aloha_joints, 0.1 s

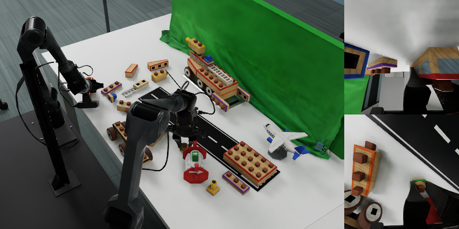R joints 30 117 -82 1 56 -17, 347 -96 24, 3 3 -100, 71 -71 0, 30. L joints -21 86 -9 83 49 25, 192 406 26, 37 68 -63, -87 49 1, 31. Camera -192 -832 994, 41 62 -67, 84 -55 0
[-0.370, 1.499, -0.156, 1.442, 0.864, 0.442, 0.31, 0.523, 2.050, -1.425, 0.021, 0.981, -0.292, 0.30]

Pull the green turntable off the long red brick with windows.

[-0.368, 1.497, -0.152, 1.453, 0.843, 0.430, 0.00, 0.522, 2.051, -1.408, 0.027, 0.964, -0.295, 0.00]
